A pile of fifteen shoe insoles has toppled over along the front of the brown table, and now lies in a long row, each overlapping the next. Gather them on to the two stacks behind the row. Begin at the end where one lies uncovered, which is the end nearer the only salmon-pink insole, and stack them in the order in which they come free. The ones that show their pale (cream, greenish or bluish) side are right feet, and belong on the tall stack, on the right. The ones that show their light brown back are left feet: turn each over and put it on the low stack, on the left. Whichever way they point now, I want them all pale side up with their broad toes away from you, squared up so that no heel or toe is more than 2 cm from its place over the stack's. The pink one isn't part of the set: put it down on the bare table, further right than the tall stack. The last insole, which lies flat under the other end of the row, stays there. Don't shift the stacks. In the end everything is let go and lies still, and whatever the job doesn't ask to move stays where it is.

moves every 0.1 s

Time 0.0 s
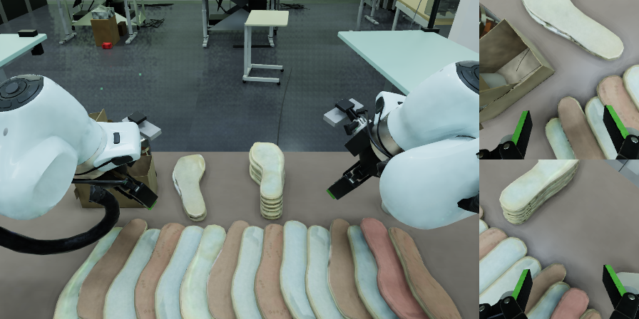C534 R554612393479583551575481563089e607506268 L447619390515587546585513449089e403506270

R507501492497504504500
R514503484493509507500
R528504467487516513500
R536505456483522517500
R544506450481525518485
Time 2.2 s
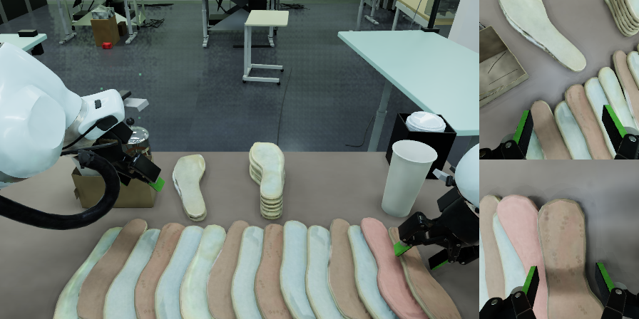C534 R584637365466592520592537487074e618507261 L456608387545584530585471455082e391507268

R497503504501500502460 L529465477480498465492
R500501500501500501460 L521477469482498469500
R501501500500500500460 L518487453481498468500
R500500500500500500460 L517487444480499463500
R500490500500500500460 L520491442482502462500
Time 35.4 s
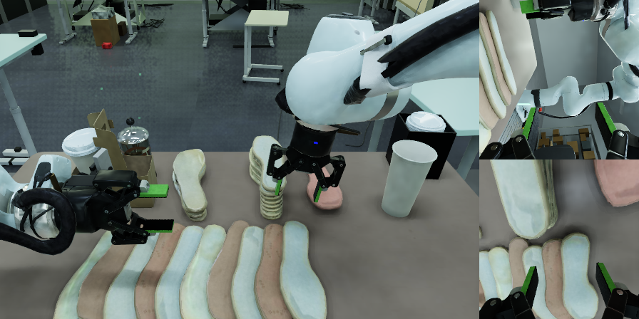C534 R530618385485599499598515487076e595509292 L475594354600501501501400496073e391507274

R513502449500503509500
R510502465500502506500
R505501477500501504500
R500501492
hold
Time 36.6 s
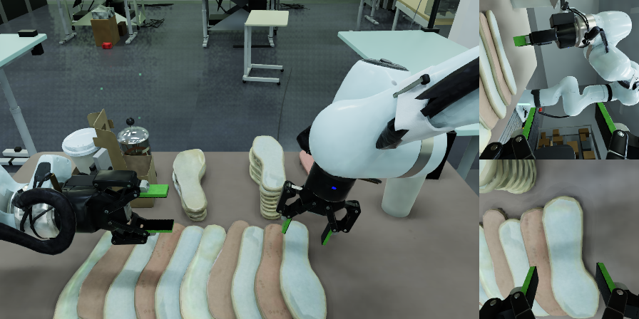C534 R530631370476597499596523484076e599507284 L475594354600501501501400496073e391507274

R491536499
R494520501
R497503501500500500460
R499501499500500500460
R499501499500500500460
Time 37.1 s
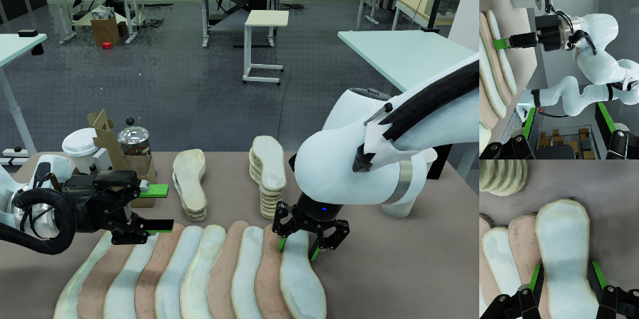C534 R528639370476597500596523484059e595508289 L475594354600501501501400496073e391507274

R499499500500500500460
R502488501501499500460
R505477502501498500460
R509462510505482498460
R511456518510466496490
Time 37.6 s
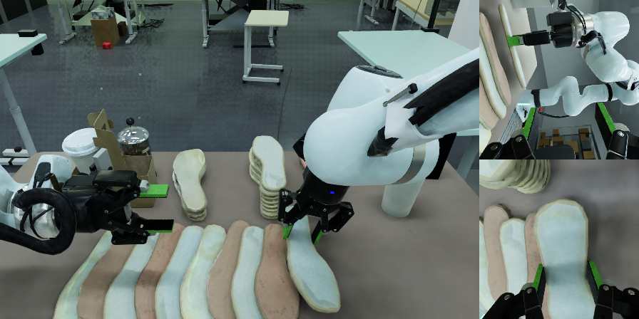C534 R530628373477597502597523505056e598507286 L475594354600501501501400496073e391507274

R507462524512457495490
R505472522513451494490
R497485524512450493490
R492491527511452493490
R488498530509453492490
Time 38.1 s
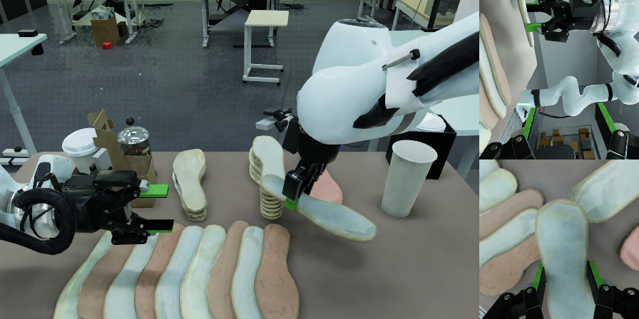C534 R529617386484598508554502584056e597508288 L475594354600501501501400496073e391507274

R489499531508452492490
R489498529506453492490
R490497529505454493490
R493496529504455493490
R495496529503456493490
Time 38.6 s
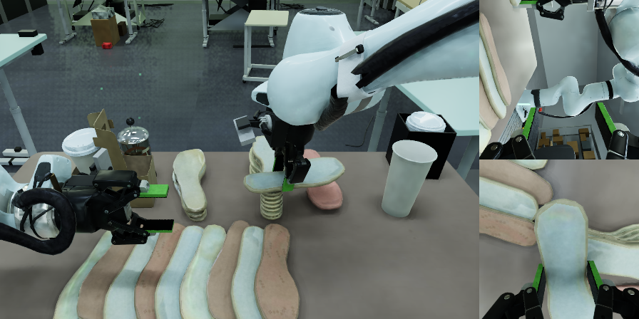C534 R523616400490599508475490596056e589512298 L475594354600501501501400496073e391507274

R495496528501456493490
R495497529500455493490
R495500529498456494490
R495503529498456494490
R496508522497462496490
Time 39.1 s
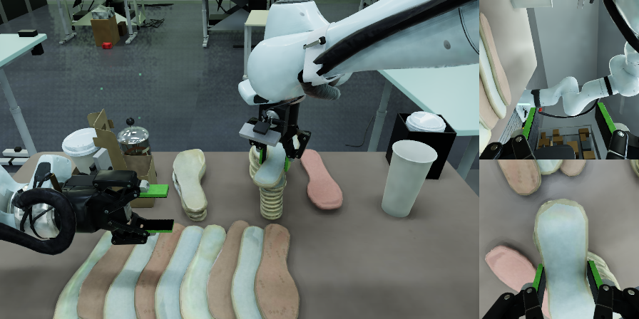C534 R520617416497600502407497537056e582521313 L475594354600501501501400496073e391507274

R497511515497469497490
R500509506498480498490
R500505502500489498490
R501501499500495499490
hold
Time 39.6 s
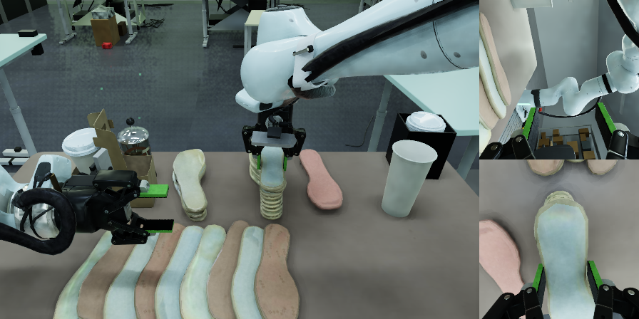C534 R519621419500600500401500510056e580525318 L475594354600501501501400496073e391507274

hold
hold
hold
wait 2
R500499499500500500520
R500500499500500500520
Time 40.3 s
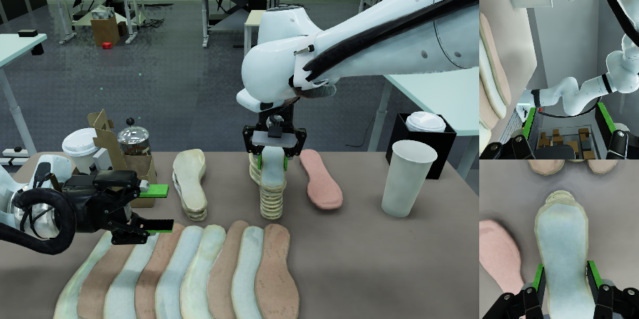C534 R520621419500600499401500511059e581524317 L475594354600501501501400496073e391507274

R500491495500500500520
R500483492500500500514
R500483470500501502505
R500492452500501503500
R500501436501502506500
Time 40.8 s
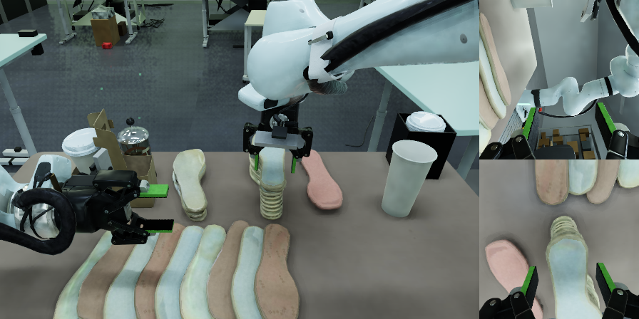C534 R519615404497600499401497512076e586517307 L475594354600501501501400496073e391507274

R499503433501503508500
R500507432500503509500
R500511432500503509500
R499512436501503509500
R499512439501503508500
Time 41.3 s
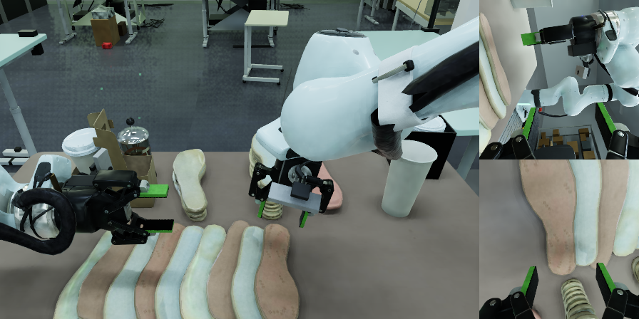C534 R520619369482598499403482517076e597507283 L475594354600501501501400496073e391507274

R499508456500502506500
R499505472500502504500
R499502491
R499501498
hold
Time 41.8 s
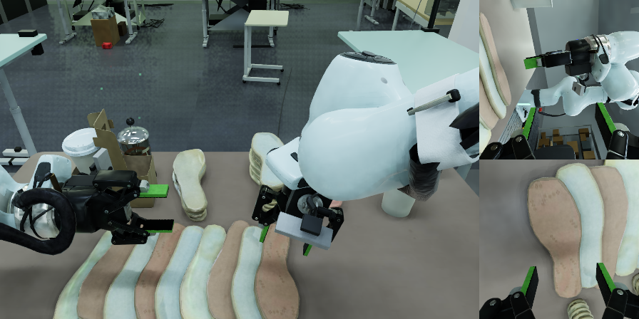C534 R520621359477597499404478519076e602506276 L475594354600501501501400496073e391507274

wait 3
R500505507
R500510513
R499524522
R498532527501501500500
R496534521
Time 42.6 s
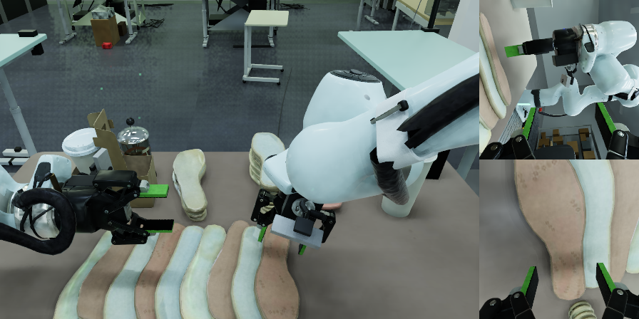C534 R519632368478597500405478520076e596507285 L475594354600501501501400496073e391507274

R495528511
R495516502
R496509501
R498504501500500500460
R499502500500500500460
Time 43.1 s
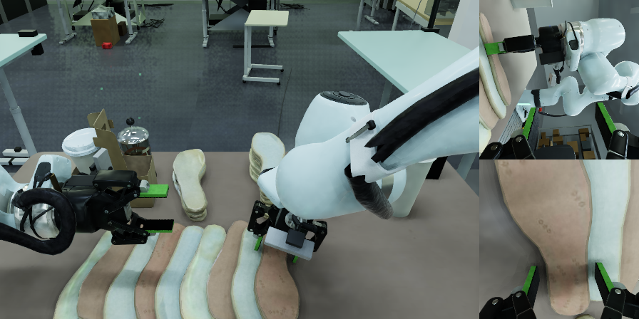C534 R518639369478597500405478520073e592509291 L475594354600501501501400496073e391507274

R499500500500500500460
R499499500500500501460
R500489500500501501460
R501478499500501501460
R495466496495516507460
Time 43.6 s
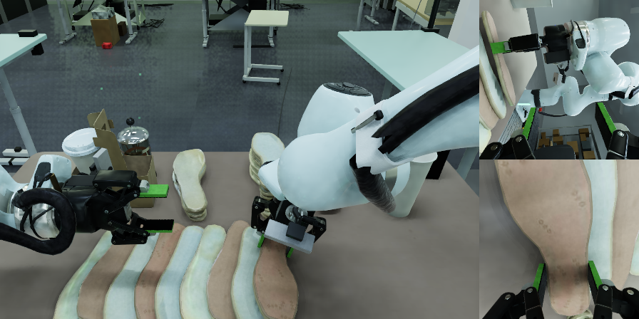C534 R517633369475597500407475527055e594508288 L475594354600501501501400496073e391507274

R489463495490530514490
R485469495485537520490
R485476495481541522490
R484478496476540522490
R483477495474538522490
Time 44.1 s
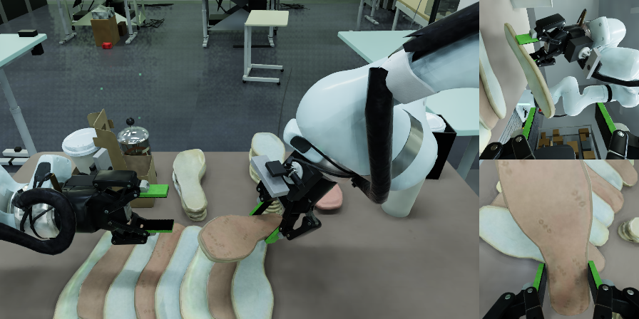C534 R510620368445583499455471584055e599506281 L475594354600501501501400496073e391507274

R482477495470536522490
R481479495468534522490
R479481494465530522490 L511499499500500500506
R478482495463528522490 L522499499500500500506
R478483496460524522490 L528500500
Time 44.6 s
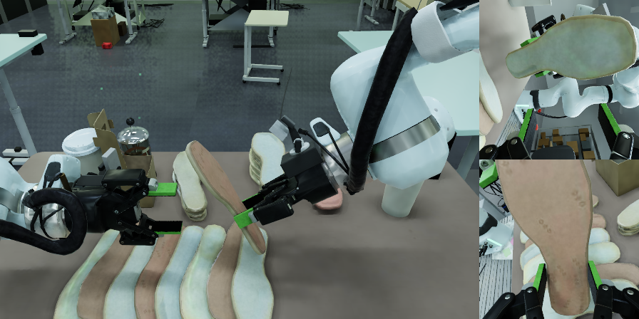C534 R499608365414550498520538590055e600506281 L480594353600500501501400496079e391507274

R479483496459521522490 L524501502
R480481496457517522490 L512501502
R480480496456515522490 L504501501
R481481497457509521490
R483483497459506520490
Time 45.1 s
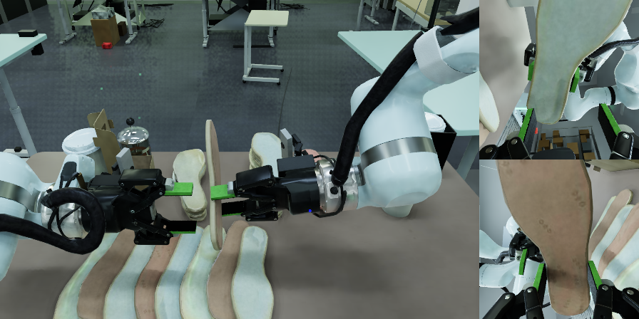C534 R489599363401515498514594532055e597508288 L485594354600501501501400496079e393506275

R489487499470503514490
R492490499482501509490
R496493498492500504490
R498498500
hold
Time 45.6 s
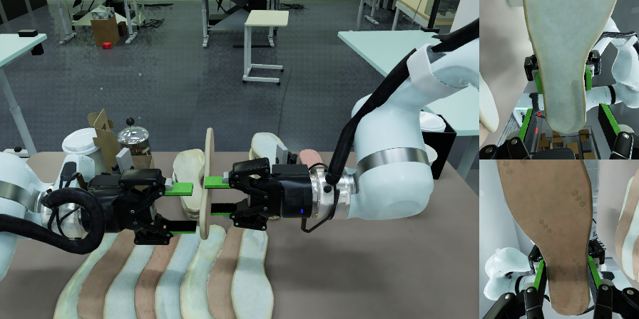C534 R486595362400500498500600500055e595509292 L485594354600501501501400496079e394506276

hold
hold
L508501500501500500500
L517502500
L515502501500499499460
L507501502500499500460
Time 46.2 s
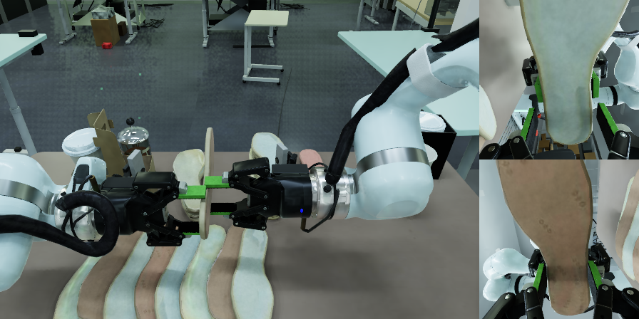C534 R485595362400500499500600500055e595509292 L490595354600500501500400496070e396506277

L500499502500499500460
L500498501500500500460
R500499499500500500521 L500500500500500500460
R501499499500500500521 L500500500500500500460
R512500500499499499521 L493503506500500502460
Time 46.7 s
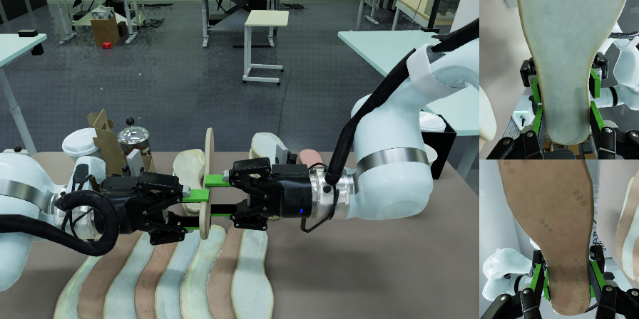C534 R486595362400500498500600500065e595509291 L489595354600500502500400495056e396506277

R523503500499499498514 L486506512501500503490
R530513502498497483505 L487513525502499517490
R528522503497495468500 L494520533504498530490
R522521507497495458500 L503519535503495539490
R519521505497497458500 L505521528501492541490
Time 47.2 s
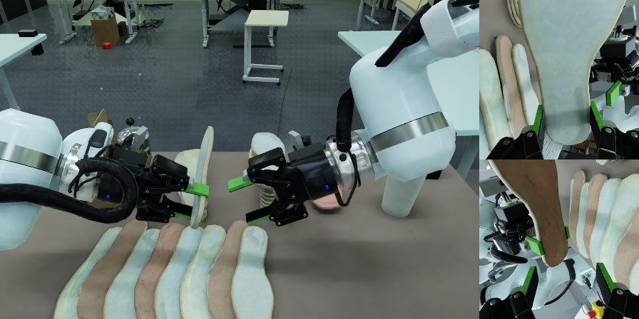C534 R499603364411545492546589498076e601506283 L485605368589545507546411493056e396506274

R519528504498501460500 L503521523499491538490
R518523506499504464500 L501514523497490533490
R518518505499505468500 L495514521495492527490
R518517505499506470500 L494511521495492525490
R516516507500507472500 L494507519494492524490
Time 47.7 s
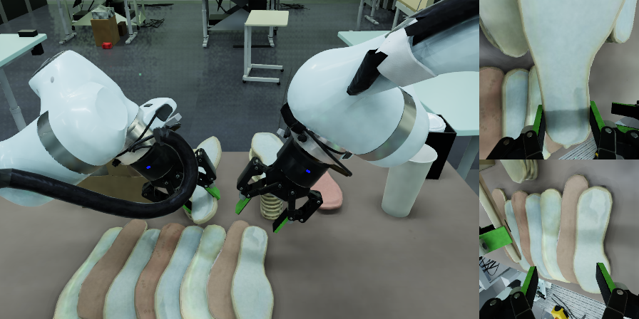C534 R507613366449586495586551492076e599506281 L485613378555583513583444506056e404506276

R514515507500508474500 L494506519493492525490
R510511505500506481500 L491508524490492529490
R508507504500504487500 L488509531489491533490
R505502503500502495500 L486513544492493527490
R503500502 L486517552495496517490
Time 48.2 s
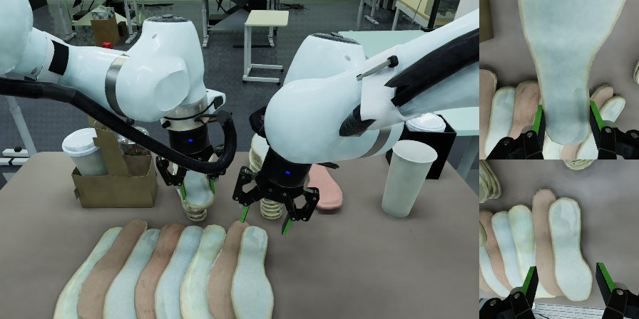C534 R511618368476597499596524484076e595507285 L479618391505600501597495524056e417511294

R502500502 L483525549497498506490
L486525542
L496519521
L501513508
L503504500
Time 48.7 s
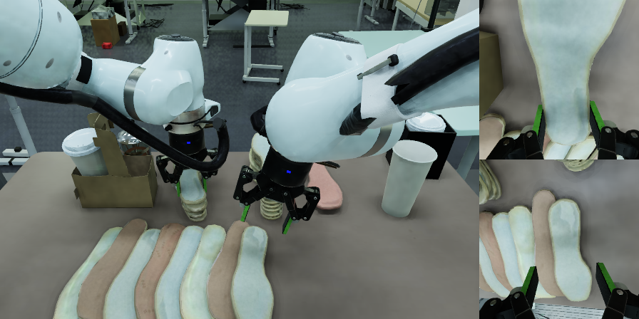C534 R511618368476597499596524484076e595507285 L472631408499600498597501526056e423519309

hold
hold
hold
hold
hold
hold
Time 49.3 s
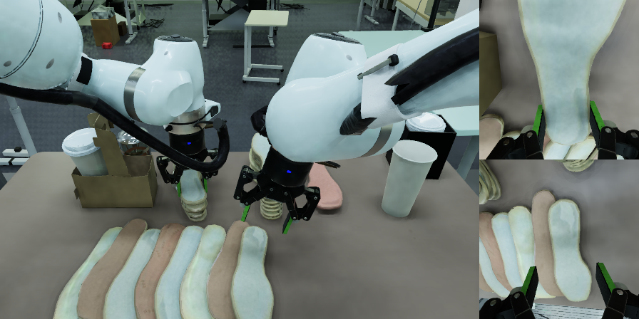C534 R511618368476597499596524484076e595507285 L473631408500600499597501526056e423519309

R498508498 L501499500500500500520
R496516497 L501500500500500500520
R490531497 L501489499500500500520
R488540498501500500500 L501478499500500500513
R489538499 L505457488
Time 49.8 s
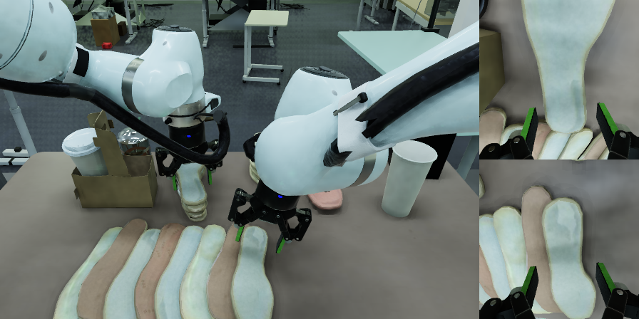C534 R509630366476597499596523484076e591509290 L473626408500600499597500526075e423518308

R491529500 L509447478
R494515501 L503444464500500498500
R496510501 L494450457500501495500
R497505501501501500460 L488464456501503478500
R497502500501501500460 L490472460501506464500
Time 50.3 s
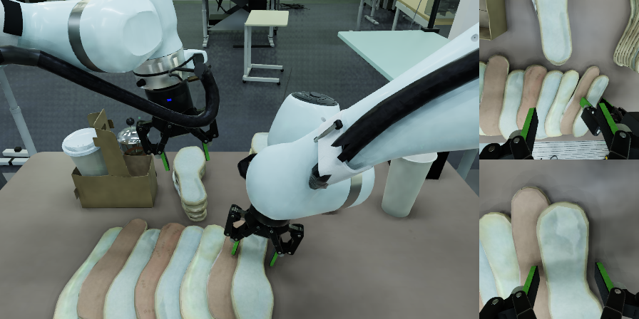C534 R506639367476597500596523483068e587511295 L474598388522598499595479522075e409508284

R498500499500500500460 L485483465503506459500
R500500500500500500460 L490486465503506461500
R503490502500499500460 L498488464505506461500
R505480504500499500460 L494491464505505460500
R508466514503486499460 L493496463506504460500
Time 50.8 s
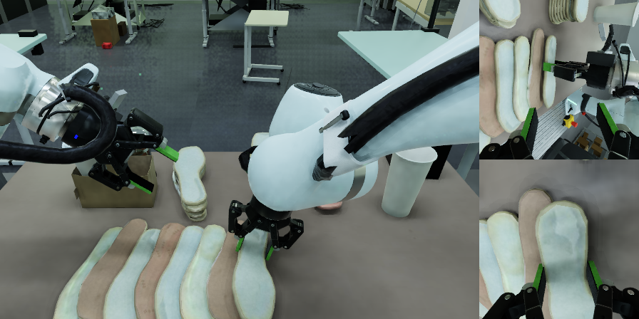C534 R507636367476597500596524484055e588511293 L470591371577563501563423511075e391507263

R510461523507472497490 L494499463507503461500
R508467527508463496490 L495507467506502464500
R507475524509457496490 L495510471506501466500
R505480521508455496490 L497510483505500476500
R506480522508456496490 L499509491504500484500
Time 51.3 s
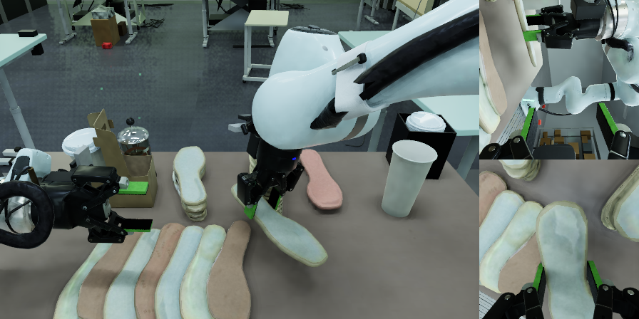C534 R511618380482598501577514562055e591510293 L467594354600504502504400499075e385508268

R505481523507456496490 L501501498502501493500
R505483524506456496490
R506489526505457496490 L500498502
R507491528505458497490
R507495528505458497490
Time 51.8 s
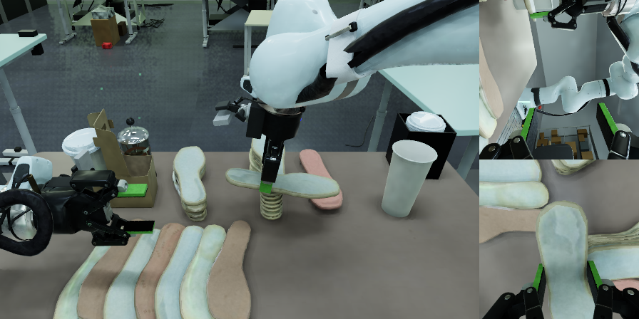C534 R514612392487599500513502599055e589512299 L467594354600500502500400498075e387507272

R506496527505458496490
R506499528504457496490
R506500528503457496490
R507502529502458497490
R506502528502458497490
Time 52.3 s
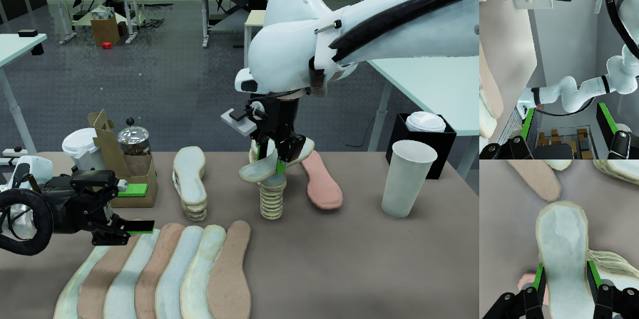C534 R518612408494600500430496571055e586518310 L467594354600500502500400498075e387507272

R506506527502457497490
R506508527501457496490
R504511520500464497490
R502513514500471498490
R501510505501481499490
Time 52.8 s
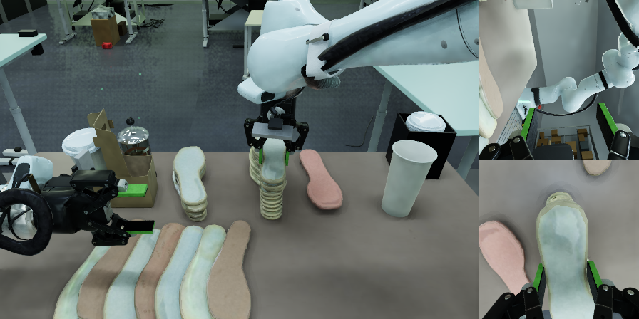C534 R520617418499600499401499514055e585524319 L467594354600500502500400498075e387507272

R500506502501490499490
R500501500500496499490
hold
hold
hold
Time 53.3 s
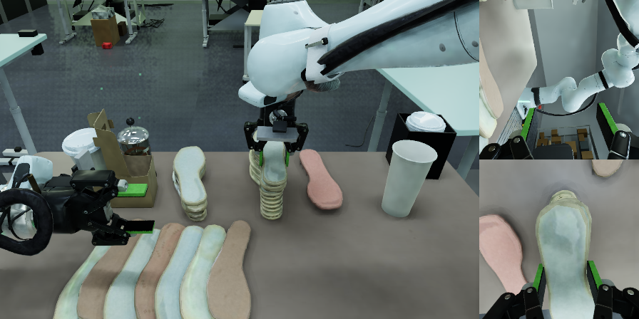C534 R520618419500600499400500506055e585525320 L467594354600500502500400498075e387507272

hold
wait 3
R500501500500500500520
R500501500500500500520
R498491497500500500521
R497481493501500500514
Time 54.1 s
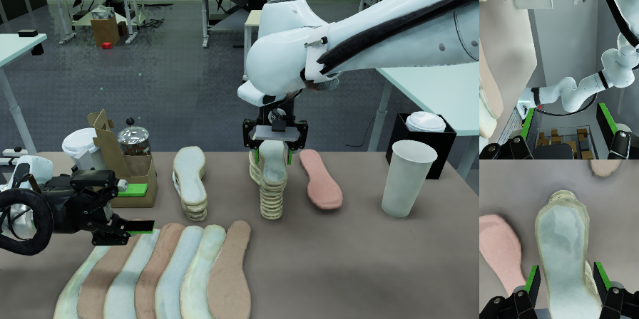C534 R519616418500600500400500506073e585524318 L467594354600500502500400498075e387507272

R491482472500501501505
R485491455500502503500
R477499438500504506500
R476498434500506508500
R477502430500506509500
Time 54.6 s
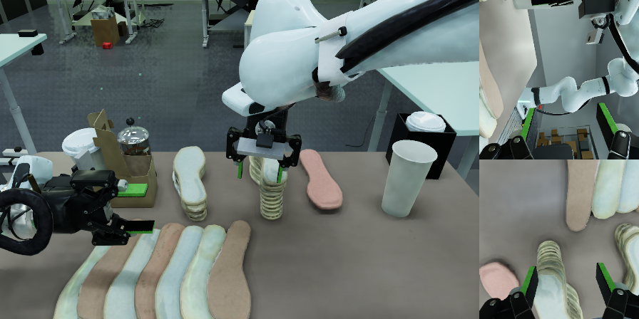C534 R509611391491600499401492512076e589514302 L467594354600500502500400498075e387507272

R477508432500506509500
R478519436499506508500
R479524441499506508500
R485520460500505506500
R492515474500504504500
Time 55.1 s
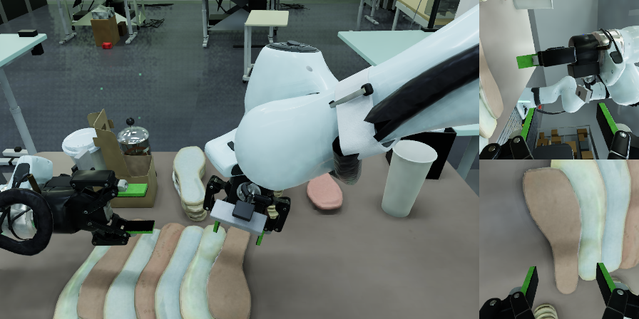C534 R499620362479598499404480522076e592508287 L467594354600500502500400498075e387507272

R497505491
R499501497
R501499501
hold
hold
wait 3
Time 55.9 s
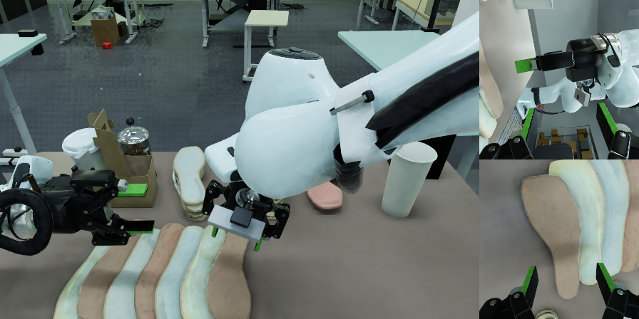C534 R498621361478598499405479523076e591508287 L467594354600500502500400498075e387507272

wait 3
R501506506500500500495
R501511513501500500495
R500525523501501500500
R498534528500502500500
R496535522
